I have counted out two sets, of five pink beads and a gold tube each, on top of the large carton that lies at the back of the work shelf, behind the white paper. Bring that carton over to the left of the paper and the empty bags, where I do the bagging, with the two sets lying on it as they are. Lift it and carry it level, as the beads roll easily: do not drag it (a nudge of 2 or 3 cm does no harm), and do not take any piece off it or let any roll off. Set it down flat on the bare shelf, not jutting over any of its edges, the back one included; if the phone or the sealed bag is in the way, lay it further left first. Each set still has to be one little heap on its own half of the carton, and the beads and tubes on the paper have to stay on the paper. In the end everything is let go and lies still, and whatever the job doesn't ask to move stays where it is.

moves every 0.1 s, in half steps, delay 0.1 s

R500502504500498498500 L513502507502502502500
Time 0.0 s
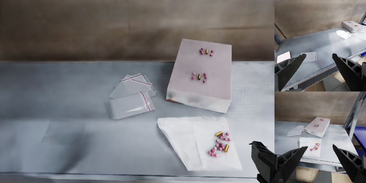C546 R554574293493557582600501508082e560505165 L401575298532558575592502460083e439528196

R501502508500496496500 L523504515502506506500
R503504520499492492500 L550506531505512512500
R504506528499490490500 L571506545509516515500
R505508540501484484460 L596510560511522517460e518506505
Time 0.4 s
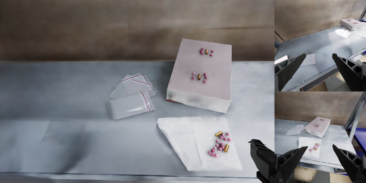C546 R555575295492558581599497512082e562507168 L407576302532558575589509455083e441529196

R505510548501480480460 L609512567513526521460e517508511
R506512558500478476460 L617512570514528523460
R506514566500474474476 L619512570513526521472
R507514570500472474488 L619510572513526521484
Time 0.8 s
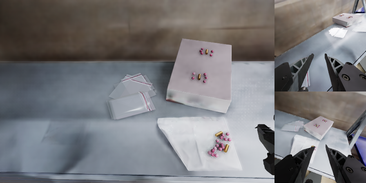C546 R556578305489560579595482526034e570514176 L428579315535558574577527442032e444531199

R511514569500474472500 L617510572513526521495
R509514568500474472500 L617508574514528523500
R507514568500474474500 L617510572514528523500
R509514568498474474500 L617508574514528523500
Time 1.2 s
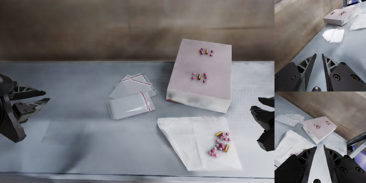C546 R558581318486563577583465544027e582521191 L451582329539558572559544432022e447534207

R510514567498474472500 L617510572513526521500
R511512571500474472500 L617508574515528521500
R511514569500474472500 L617508572514528523500
R511516573500474472500 L615506575514526523500
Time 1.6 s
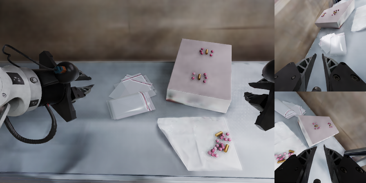C546 R560584331485566573565451558027e590523207 L473585343542559569536559428022e449537219

R513516575500474472500 L617506576514526523500
R517516579500474474500 L617508574514528523500
R521518581500476474500 L617506576516528523500
R523516575501480478500 L615504577516526523500
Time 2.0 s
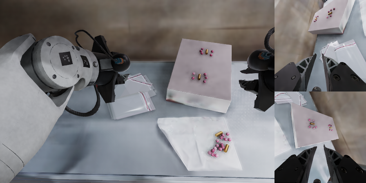C546 R562588346485570570542440568027e594523224 L496589357544560566511570429022e453537236

R520514567499482482500 L617504574514526523500
R516512553499488486500 L605502567511524519500
R511508545499490490500 L590500558511522517500
R506506528500492494500 L561498542507514512500
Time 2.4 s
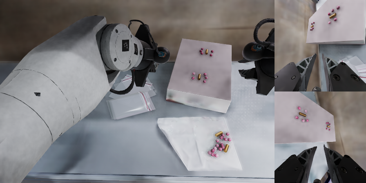C546 R567591358485572568526436573027e594523237 L516591370546562564488575435022e459533254

R505502520500496496500 L542496527505510508500
R499504508 L521496515504506504500
R496500504 L508496505
hold
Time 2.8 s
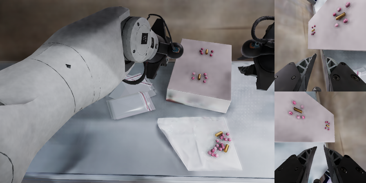C546 R568591361485572568523436573027e593522241 L523591375547562563481577439022e463529263

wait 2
R500506496 L504506502
R502510494 L506514504
R502528494 L506526502
R500540498 L506534500
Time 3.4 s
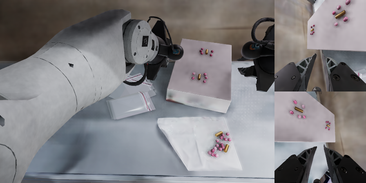C546 R568593361485572568523436573027e592523241 L524593375547562563481577439022e464528264

R494544498 L508540495
R492538503 L512538495
R486526505 L518524495
R482516505 L520512495
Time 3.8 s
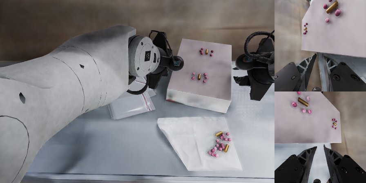C546 R567601361485572567523436574027e589524243 L525601374547562563481577439022e466525267

R484504507 L520502497
R486502505 L516502497
R488500503 L516500495
R486498503 L516498495
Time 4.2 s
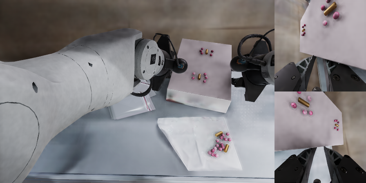C546 R565602362486573567523436574027e587525244 L527602374546562564481577439022e467524268

R488496501 L514494495
R488492501 L514492495
R488482501 L514482495
R488474503 L512474495
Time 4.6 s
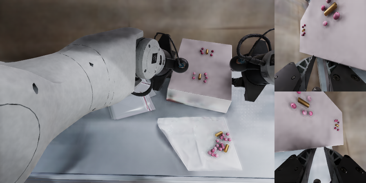C546 R565602361487573567523436574027e588525244 L527601374546562563481576439022e467525268

R488464505 L512466497
R488460503 L512464495
R488462503 L512466495
R488468503 L512472495e488506495
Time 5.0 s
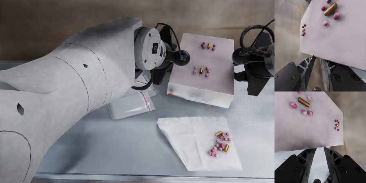C546 R565596361487573567523436574027e590524243 L527596374546562563480577439022e466527265

R488478503 L512482495e488502501
R488486503 L512488497
R488490503 L512492497
R490492503 L514492497
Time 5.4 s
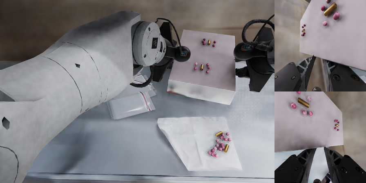C546 R565593361486573567522436574027e591524242 L527593374546562563481577439022e464528264

R490492503 L514492497
R490494503 L514494497
R490494503 L514494497
R490494503 L512494497
R490494503 L512494497
R490494503 L512494497
R490494503 L512494497
R490494503 L512496495
R490494501 L512496495
R488494501 L512496497
R488496501 L512496497
R490496503 L512496495
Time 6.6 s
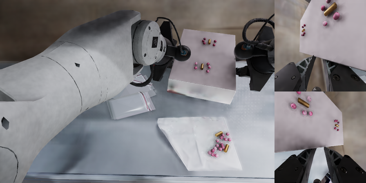C546 R565593362486573567523436574027e591524242 L527593374546562563481577439022e464528264

R490496503 L512496495
R490496503 L512496495
R490496501 L512496495
R482496499 L504496494
R474496498 L493498492
R452498495502496502500 L473500486498500498500
R435500490502494502500 L455502481498498500500
R415500488500492502500 L434502476500496500500
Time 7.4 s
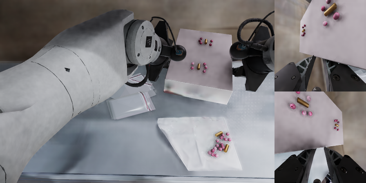C546 R561592361486572568522436573027e590524242 L523592373546562564481577438022e461530261

R405498484500490502500 L424502471500494498500
R389498481500488502500 L408504468500492498500
R382498480500488502500 L401504464500494498500
R370498479500488502500 L389506463498494500500
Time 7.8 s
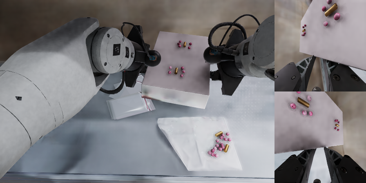C546 R544593358483573567518436574027e585527242 L506592368542562566485577438022e451534252

R364494479500488502500 L383504462500492500500
R360494477500488504500 L379504460500492500500
R358494475500486504500 L377504458500492500500
R358494475502486502500 L377504458498492500500
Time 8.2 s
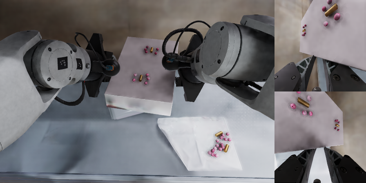C546 R520593354479573565514436576027e576531244 L481592362538562569489577437022e439536241

R360496477502488502500 L379504458498492500500
R364496477500488502500 L385504460500492500500
R368496477500488502500 L389504463500492500500
R378496478500488502500 L399502465500494500500
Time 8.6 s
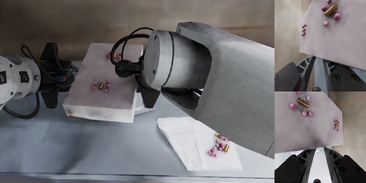C546 R495593350475572564509436576027e564533248 L456592355533562571493577436022e428534231

R384494480500488502500 L406500468500494500500
R399496483500490502500 L420502471
R409498482500492502500 L430504475500496498500
R427504485500492502500 L449510479
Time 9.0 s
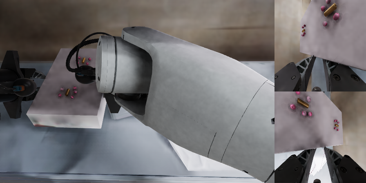C546 R476593347471573562505436577027e553534251 L437593349529562573496577436022e421531225

R439506488500494502500 L463512484
R461512493 L483518491500500500500
R474516494 L496522494
R484520495 L508526495
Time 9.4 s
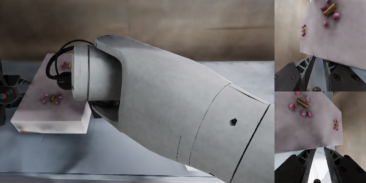C546 R468595345469573562503436577027e547533252 L428596347527562573498577436022e419530224

R486522495 L510526497
R488518497 L512522499
R488514497 L512518499
R488508497 L512512501
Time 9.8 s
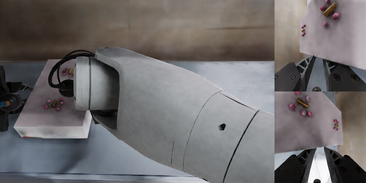C546 R468600345469573562503436577027e545533252 L428600347527562573498577436022e420530225

R488506497 L512510501
R492500497 L508504501
R496498496 L504502500
R504498496 L496502498
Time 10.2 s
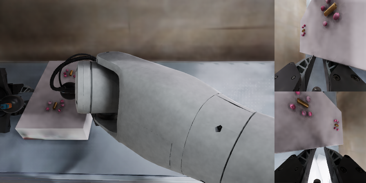C546 R468602345469573562503436577027e544533251 L428602347527562573498577436022e420530226

R512498497 L488502499
R518498499 L480500499
R522498501 L474498500
R520504499 L476498502
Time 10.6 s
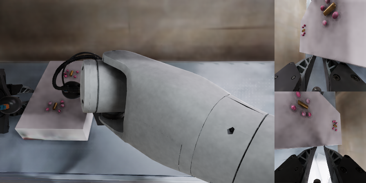C546 R469600345467572561503436577027e547534251 L427602347530562573498577436022e419530227

R516508499 L482498503
R510508499 L488498503
R510508501 L488500501
R510508501 L488500501
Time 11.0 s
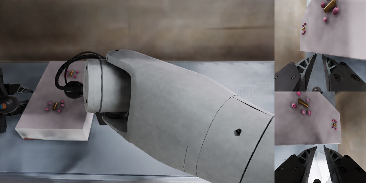C546 R470600344467572561503436577027e548534250 L426602347529562573498577436022e419530227

R510506501 L490500501
R508504501 L494500500
R508504499
R504504500
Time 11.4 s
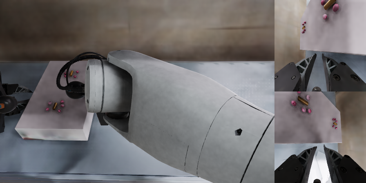C546 R470601344468572561503436577027e548534250 L425602347529562573498577436022e419530227

hold
hold
hold
hold
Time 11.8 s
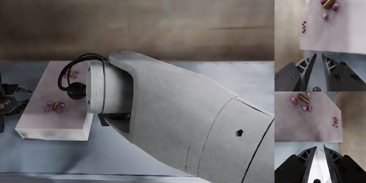C546 R471601344468572561503436577027e548534250 L425602347529562573498577436022e418530227

R504486500 L494488498
R508474497 L490476499
R531456486502498500540 L469456488500500500540
R548444475502498500540 L453444479500500500540
R564452464500498500540 L432452466500500500540
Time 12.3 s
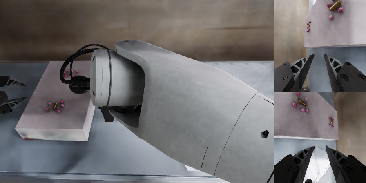C546 R475595343468572561503436577049e554534248 L421595346528562573498577436045e416528224

R567464455500498500524 L425468457500502500527
R556480464500500500511 L439486464498500502515
R532488476 L460494477498500502505
R513494487 L487498487
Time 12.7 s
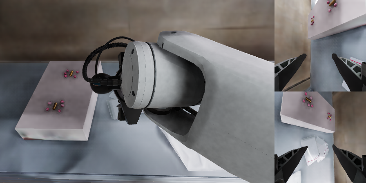C546 R487588336468572562502436576081e567534243 L408589340528562574498577436082e410524219

R506500494 L496500494
L504502496
L504502498
L504502498
